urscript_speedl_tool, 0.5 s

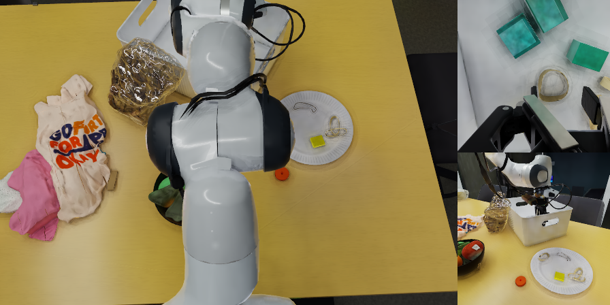R 0 966 723, 0 100 1, -85 -1 52, 52. Camera 1014, 0 92 40, 100 0 0

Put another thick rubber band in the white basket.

speedl(in_tool([0.027, -0.079, -0.233, 0.00, 0.00, 0.00]), a=5)
rq_move(102)
